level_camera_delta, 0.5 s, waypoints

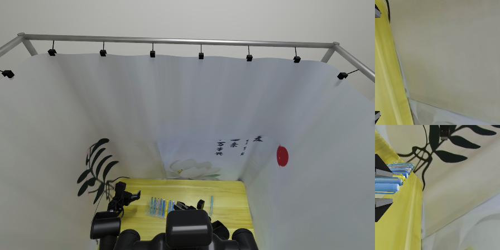R -28 1189 346, -84 13 53, 51 53 68, 29. L -306 1077 414, 22 57 80, 96 0 -27, 107. Camera 1297, 2 75 66, 100 -3 0

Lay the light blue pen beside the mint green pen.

R481503511500500500471
